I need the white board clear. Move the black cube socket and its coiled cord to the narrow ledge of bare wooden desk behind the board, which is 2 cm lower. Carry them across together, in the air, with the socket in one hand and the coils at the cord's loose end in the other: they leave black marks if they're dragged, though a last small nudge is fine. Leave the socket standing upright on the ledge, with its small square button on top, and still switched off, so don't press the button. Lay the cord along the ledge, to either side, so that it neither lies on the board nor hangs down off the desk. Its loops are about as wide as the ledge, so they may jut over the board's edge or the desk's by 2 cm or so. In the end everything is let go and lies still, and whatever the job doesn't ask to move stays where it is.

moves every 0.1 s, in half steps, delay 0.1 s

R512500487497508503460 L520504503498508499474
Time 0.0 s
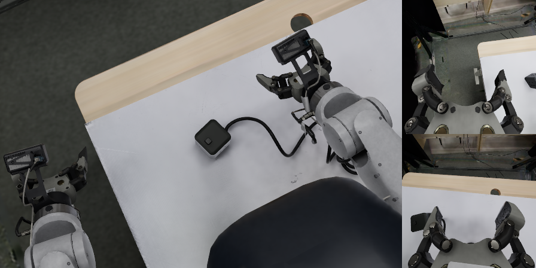C579 R537800347456559568585501553121e610759238 L426795295476560577595500530121e472757174

R524502473492516506460 L542510507496518501475
R534506458487524509463 L562514509496526501484
R540504451487528511482 L570516509494528500500
R526504464492520508492 L548512505496518501500
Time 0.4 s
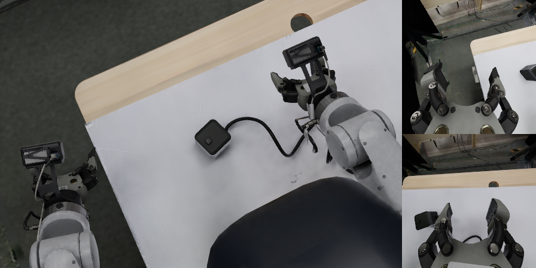C579 R542800341463561570591508542077e609758231 L435797297486561578599502517097e471756173

R526504464490520508500 L548512507496520501500
R536502458487526511500 L562514509493526502500
R528504466492520508500 L548512507496520501500
R528504464492520508500 L549510509496520501500
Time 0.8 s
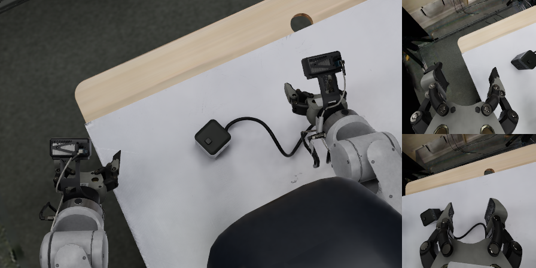C579 R548801334470564571595516526072e608757221 L446799298497564577600503501096e469756173

R537502456489526509500 L562514509493526502500
R528504464490520508500 L550510507496520501500
R528504464490520508500 L546512506496520501500
R538504459489526511500 L560516508496526501500
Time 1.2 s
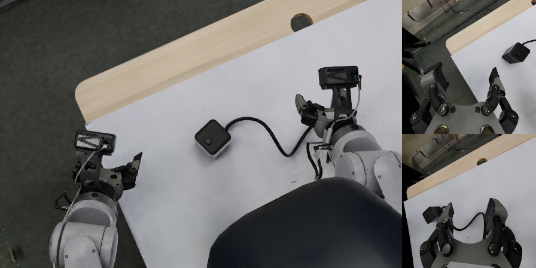C579 R554801327477567570597522510072e605754212 L456801299508567574599503486096e467756175

R528504466492518508500 L547510509496520501500
R530506465490520508500 L547512509496520501500
R538506459487526509500 L561514511496526501500
R528506466490520508500 L550512507496520501500
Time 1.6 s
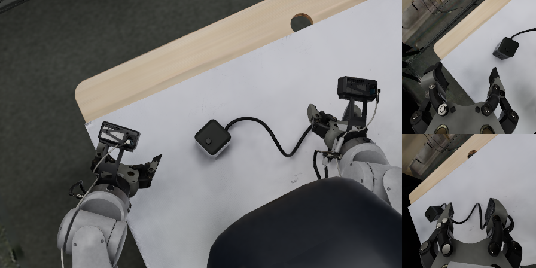C579 R560802320483571568596529493072e603751204 L467804301519569570595503470096e465757178

R528508464492520508500 L548512507496520501500
R539510457489526509500 L562516509494526500500
R532510465490520508500 L550512507496518501500
R530512467492522508500 L551510510496518501500
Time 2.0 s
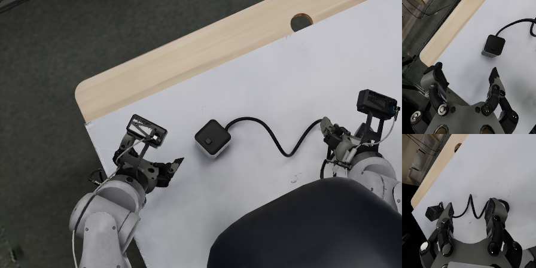C579 R567804312490575565591534475072e598746196 L479807303530572563589503454096e464757184

R536518458489526509500 L562518509494526500500
R531518463490520506500 L551512510496520501500
R529518471493518504500e504484485 L539512509498516501500
R526520472492518506500e509486488 L542514507498518501500
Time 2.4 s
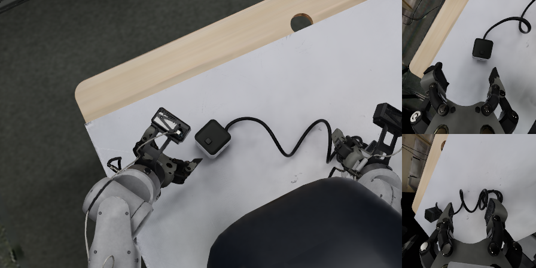C579 R573807306495579562584537459072e595742191 L489810304538574555581502442096e464757190

R524520471492514506500 L540514507496516501500
R521518477493512504500 L533508507498512501500
R515512483496510501500 L522506504498508499500
R512510487498508501500e513494497 L518506503498508499500
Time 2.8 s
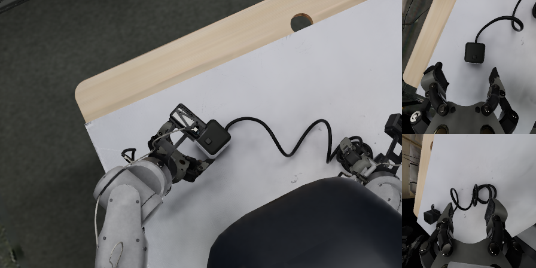C579 R576810302497581559579537452072e595740189 L494812305542575551576501435096e464757194

R510510486497508503500e519496499 L516506502498506499500
R510510486496504501500 L520504503500506500500e484496512
R509510488496504501500 L518504503500506500500e482496514
R509510490498506501500 L512506501498508501500
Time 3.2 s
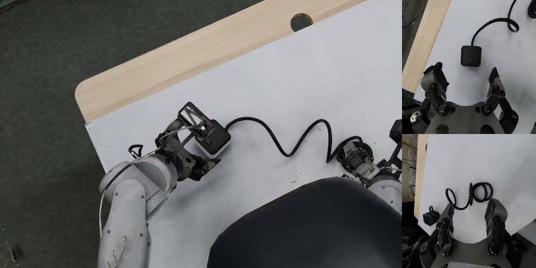C579 R578811300499582557576538447072e596739188 L498813305544576548573500432096e463757196

R509510488498506501500 L514504502498506499500
R509508490498504501500e509496498 L512502501500504500500
R505504495e512498501 L508502500
R505502497
